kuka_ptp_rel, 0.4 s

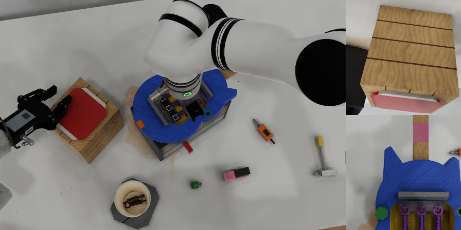R joints 106 88 -7 59 132 -60 -61, 371 -70 180, 3 -6 -100, -93 -36 0, 18. L joints -32 -72 154 65 -12 31 -238, 449 164 161, 56 -68 -48, 74 67 -9, 30. Camera 109 15 1037, 28 -6 -96, -22 -97 0

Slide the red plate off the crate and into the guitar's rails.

R: GRIP(17.3)
L: PTP_REL {A1 -3.83, A2 -0.34, A3 2.46, A4 -5.18, A5 1.81, A6 0.85, A7 4.79}
L: GRIP(30.3)
